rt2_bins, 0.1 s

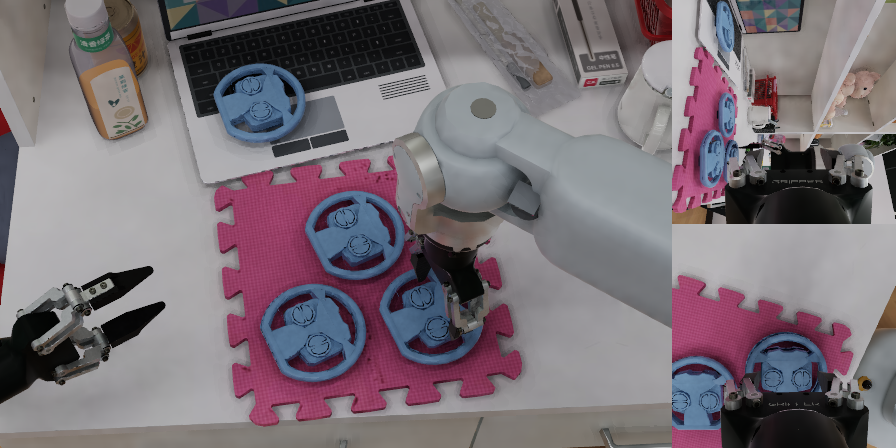R 510 -102 47, -1 0 -100, -95 -30 1, 69. L 503 170 171, 42 -91 0, 0 0 100, 70. Camera 86 59 1007, 48 -6 -87, -13 -99 0

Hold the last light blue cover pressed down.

0 128 127 127 128 128 128 91 128 128 128 128 128 128 83
